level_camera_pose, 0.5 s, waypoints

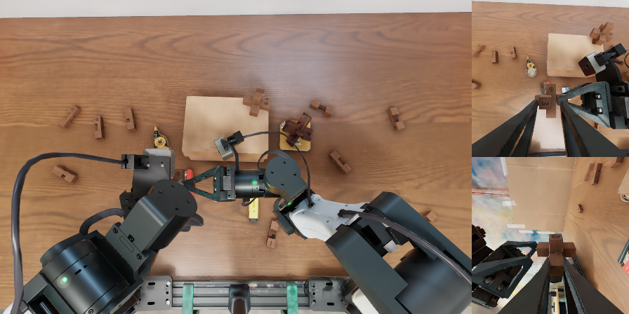R -94 541 79, -100 3 -2, 2 100 9, 17. L -123 497 72, 5 80 60, 100 -4 -2, 35. Camera 705, -1 97 25, 100 1 0
R477635270400503498502600509017 L469624268505580560600496498035

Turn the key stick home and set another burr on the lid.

R477635270400503498502600509000 L468628270502581559600498500036
